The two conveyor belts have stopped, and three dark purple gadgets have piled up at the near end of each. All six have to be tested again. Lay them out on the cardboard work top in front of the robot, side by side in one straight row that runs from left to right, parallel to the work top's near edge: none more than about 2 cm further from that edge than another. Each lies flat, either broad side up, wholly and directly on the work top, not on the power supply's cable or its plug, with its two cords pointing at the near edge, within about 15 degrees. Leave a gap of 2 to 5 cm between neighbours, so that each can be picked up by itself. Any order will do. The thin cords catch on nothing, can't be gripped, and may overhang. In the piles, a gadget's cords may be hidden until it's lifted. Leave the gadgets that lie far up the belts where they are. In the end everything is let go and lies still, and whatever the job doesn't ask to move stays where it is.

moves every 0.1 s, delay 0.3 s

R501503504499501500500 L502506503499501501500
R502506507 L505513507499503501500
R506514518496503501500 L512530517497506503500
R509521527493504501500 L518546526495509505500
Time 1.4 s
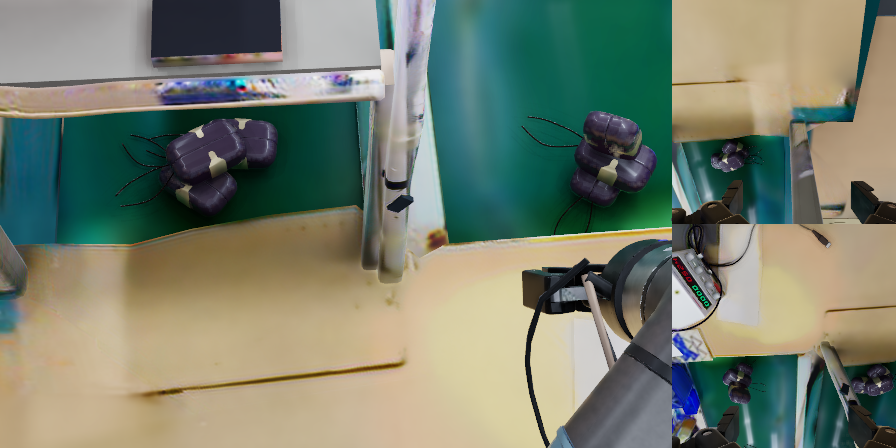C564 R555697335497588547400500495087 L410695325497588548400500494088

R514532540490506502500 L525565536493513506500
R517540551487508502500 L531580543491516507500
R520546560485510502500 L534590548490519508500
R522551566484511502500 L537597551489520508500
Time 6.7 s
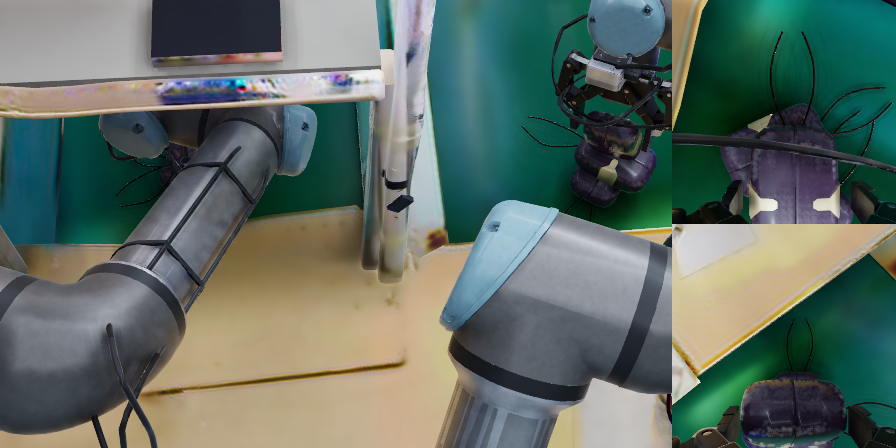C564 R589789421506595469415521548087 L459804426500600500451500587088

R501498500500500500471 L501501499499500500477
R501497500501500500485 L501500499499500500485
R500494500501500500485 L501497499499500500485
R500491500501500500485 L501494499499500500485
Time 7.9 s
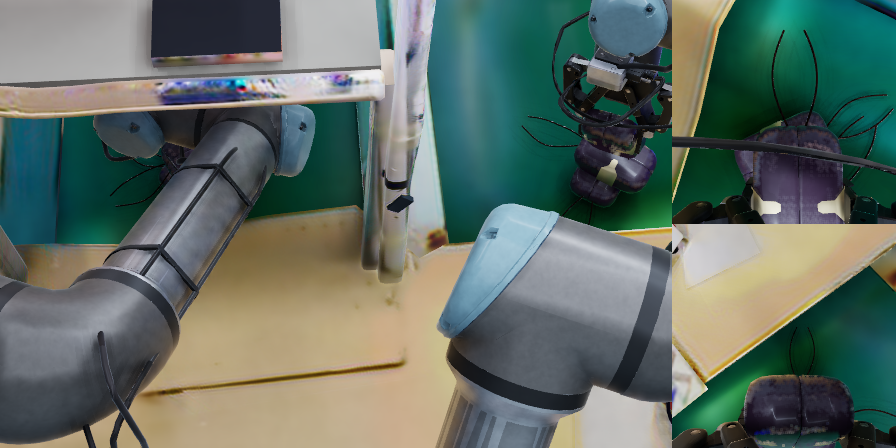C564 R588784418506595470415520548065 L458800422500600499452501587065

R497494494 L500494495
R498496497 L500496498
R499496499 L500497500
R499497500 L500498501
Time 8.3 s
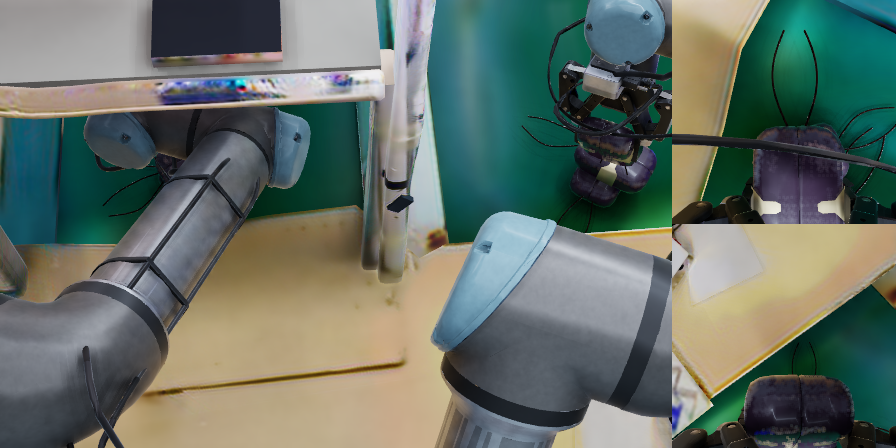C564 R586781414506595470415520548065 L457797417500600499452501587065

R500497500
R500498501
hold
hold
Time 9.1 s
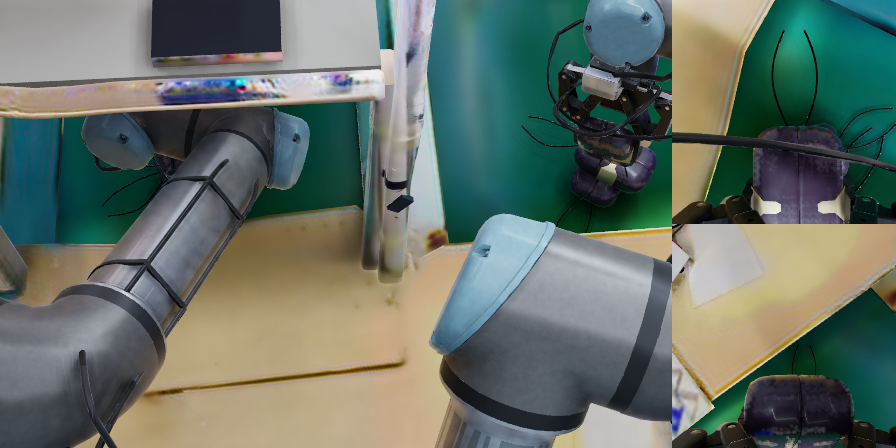C564 R585780413506595470415520548065 L457796417500600500451500587065

L500502499
hold
hold
hold
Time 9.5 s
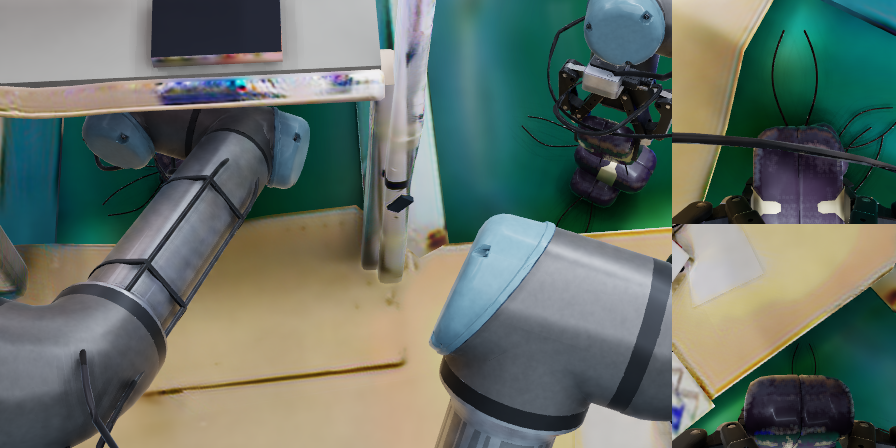C564 R585780414506595471415520548065 L457796417500600500451500587065

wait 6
R497500495499505499490 L501499496501498500490
R495501490498509498490 L502498491501496500490
R488502477497522493490 L505497479500491500490
R482502466496532489490 L508495468500486500490
R475501452494546483490 L511494452500479500490
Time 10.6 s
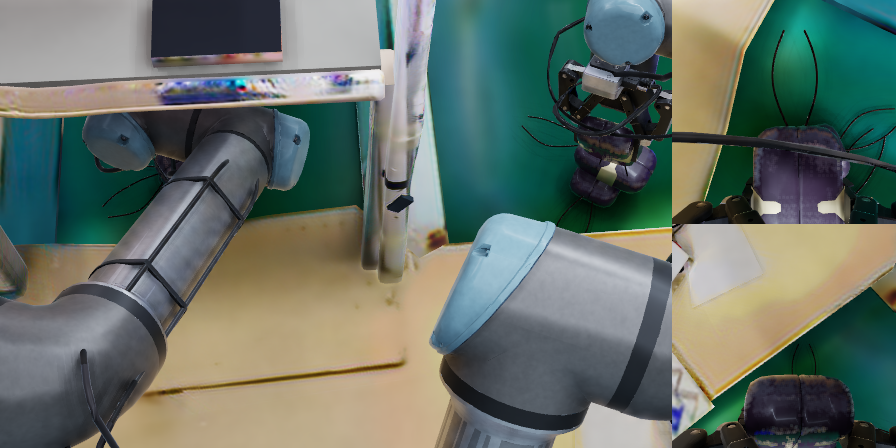C564 R585781413506595470415521549065 L457797417500600499451501587065

R469502442493556478490 L514493438500474500490
R465503434492562473490 L517492426501469500490
R463503429491566470490 L519491418501465500490
R461504427491567467490 L520491413501463500490
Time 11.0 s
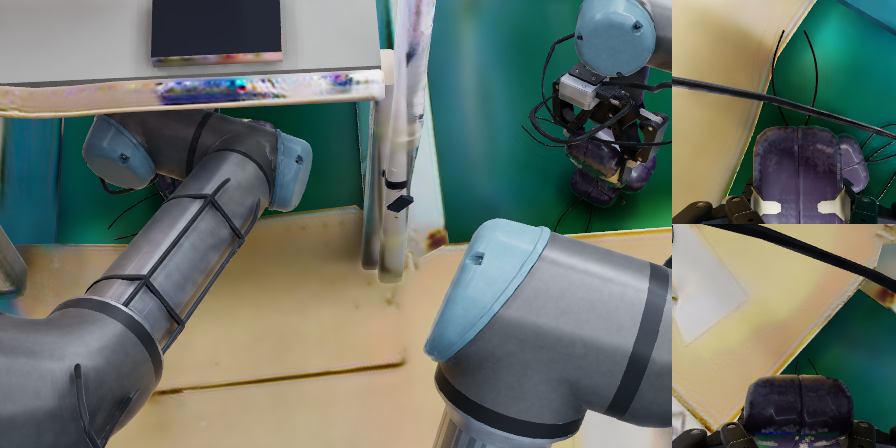C564 R581782406505594465431529567065 L459796409500600499442501582065

R461504425491567465490 L520491411500462500490
R461504425491566462490 L519491410500462500490
R461504425491566460490 L519491410500462500490
R461504425491565458490 L520492409500461500490
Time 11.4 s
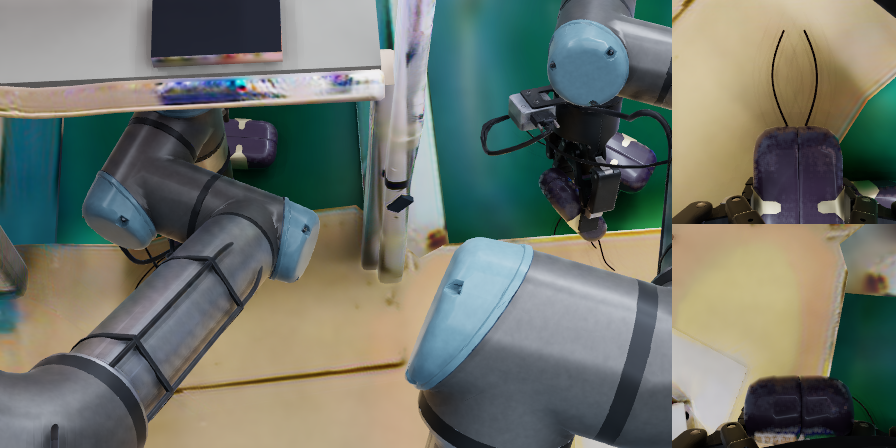C564 R572783390505589455483545587065 L463794391500600500422500563065

R460504425491564456490 L520492409500461500490
R460504425491562454490 L519496415500464500490
R460504425490560453490 L517500420500466500490
R463509430491555455490 L514507433500472500490
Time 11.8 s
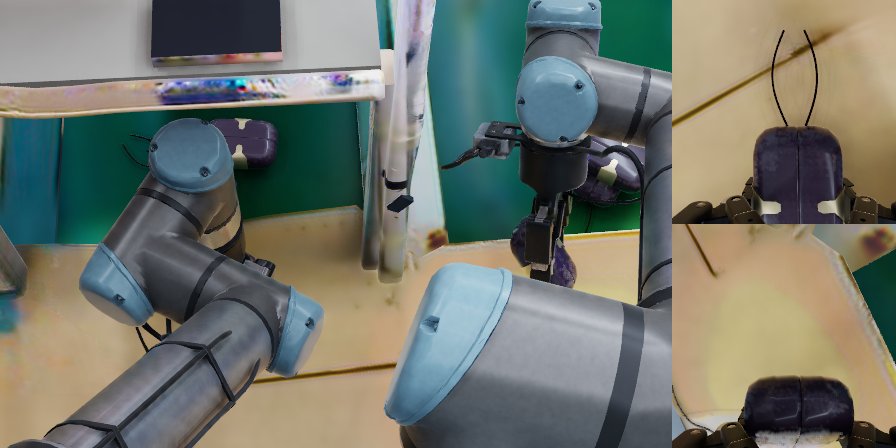C564 R563785372505583445545548576065 L468792369500600500406500535065

R466514436492549457490 L512513445500476500490
R473521449494539465490 L508519461500483500490
R480527461495529473490 L506522474500489500490
R487527475497519482490 L503521485500494500490
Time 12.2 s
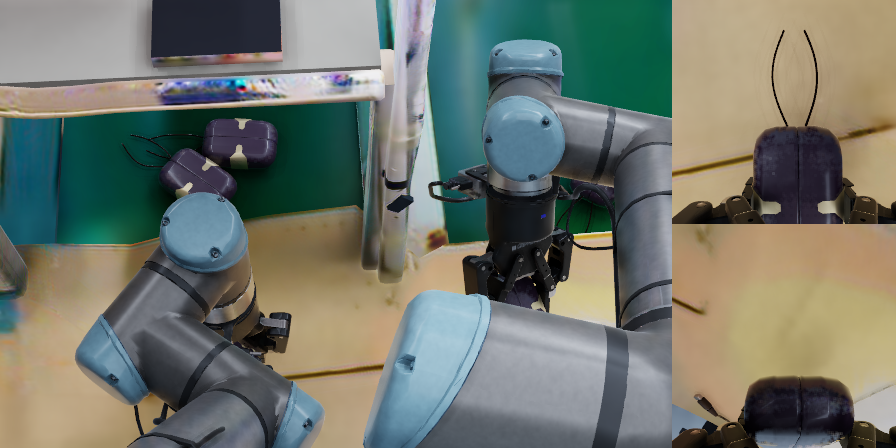C564 R553786355505576435589526538065 L472792350500600500400500507065

R493526485498511490490 L502518492500497500490
R496520492499506495490 L501513496
R498514496500503497490 L500509498
R499508499 L500505499
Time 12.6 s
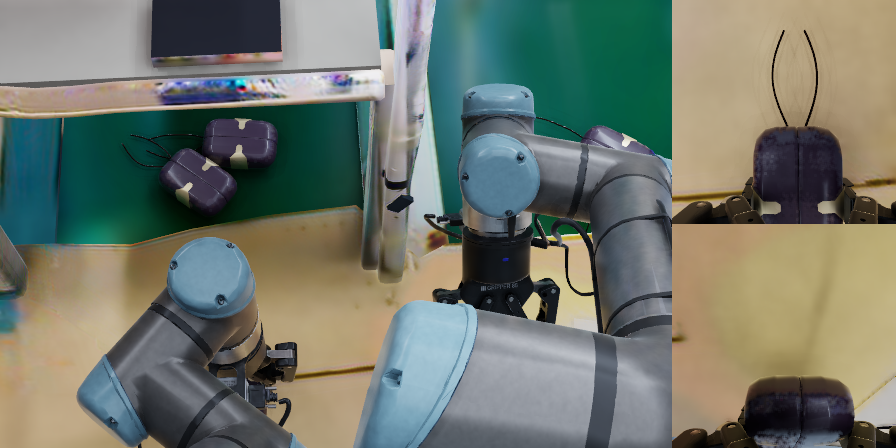C564 R547792344505571430599504511065 L473797342500600500400500496065

R499505500 L500503499
R500503500500500500523 L500502500500500500523
R500502500500500500523 L500502500500500500523
R500501500500500500523 L500501500500500500523
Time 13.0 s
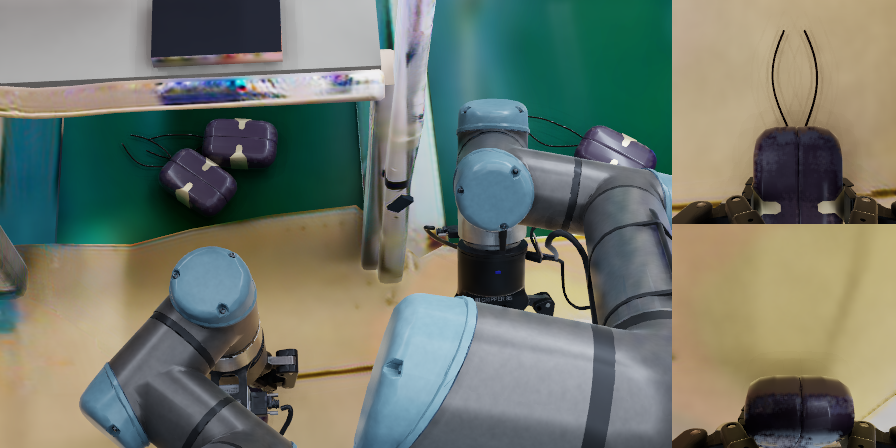C564 R547796343505571429600501507065 L473799342500600500400500495065

R500500500500500500523 L500501500500500500523
R500500500500500500520 L500500500500500500515
R500500500500500500505
hold
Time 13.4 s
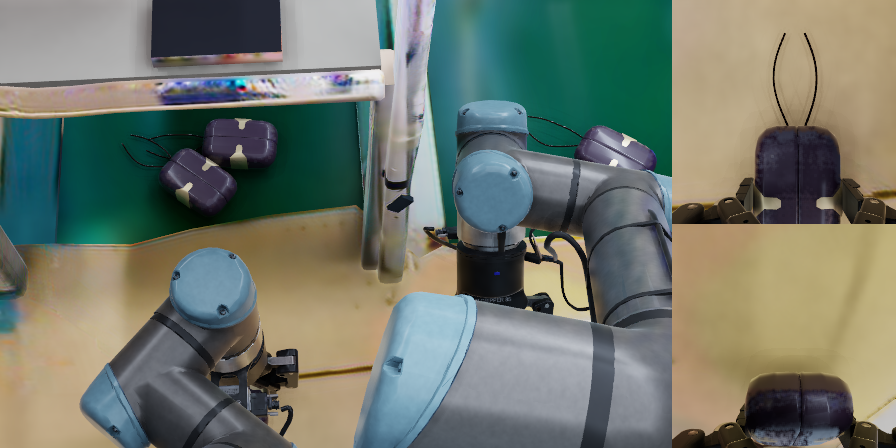C564 R547796343505571429600501507075 L473800342500600500400500495080

hold
R500494500 L500494500
R500488500 L500489500
R502474503500499501500 L500476502500499500500
R503461506501499501500 L501463506501498499500
R512456520505495505500 L500458520501491498500
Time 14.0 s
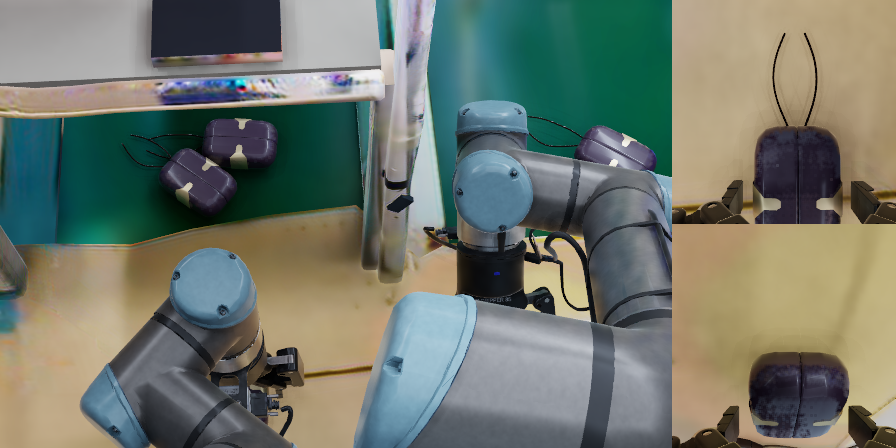C564 R547796343505571429600501507087 L473800341500600500400500495088

R519455533509492508500 L499457533500485497500
R532466555515486513500 L496468557500475496500
R543477573520481517500 L495480576499466494500
R551487589524477519500 L493493594498459493500
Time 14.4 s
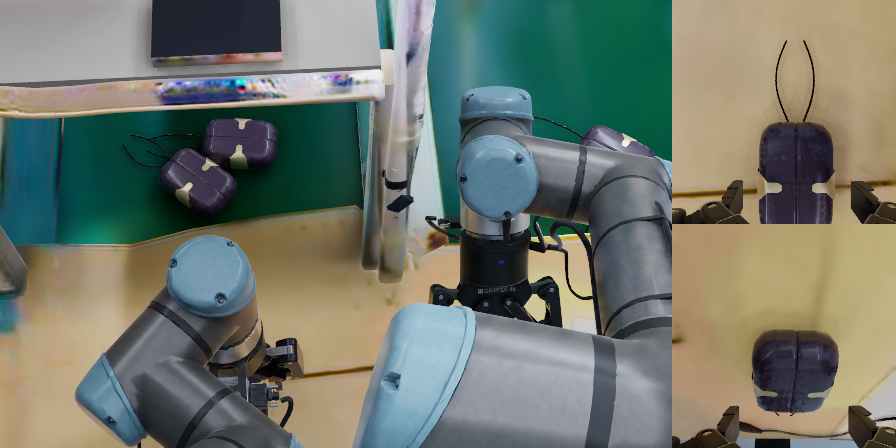C564 R547789344505571430600502509087 L473793343500600500400500493088

R557495599526474519500 L492502605497454492500
R560500604527471518500 L492508612496451492493
R562502606528469517500 L491511615495449492493
R563503607528468516500 L491513617494449492493
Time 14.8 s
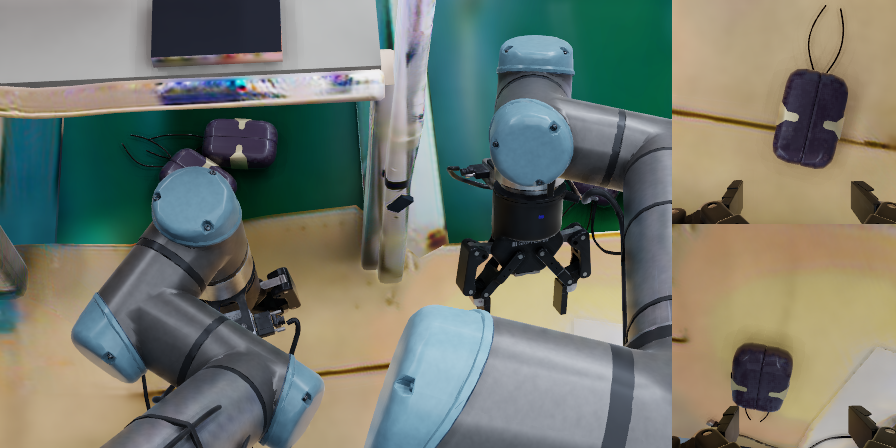C564 R556783360504581442596512523087 L473787359505600500405504468088

R563503608529467514500 L490513617493449492490
R563504607529466512500 L490514617492449492500
R562505606529466510500 L490514617491449492500
R556513595526469507500 L492517611491451492500
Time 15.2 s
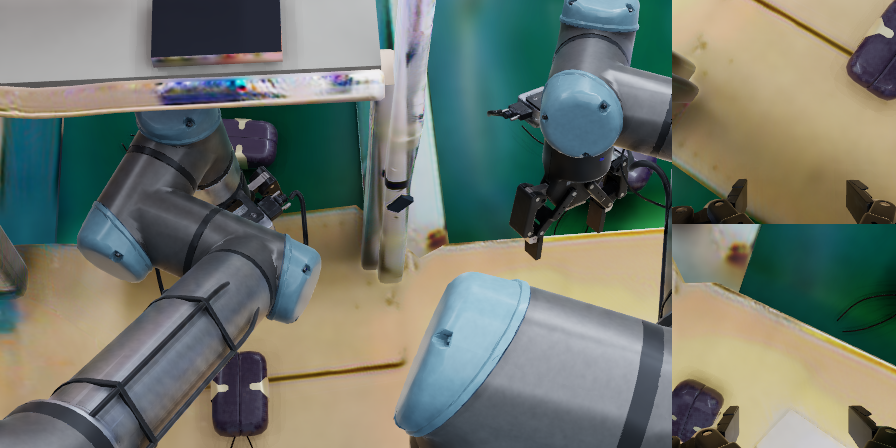C564 R571784385502593463585518550087 L472789386511599499427508432081

R550520585523472505500 L493520605491454493500
R538530564518479503500 L496525587492462494500
R527537546513485502500 L498528570493469495500
R517535528508491501500 L500527547495479497500
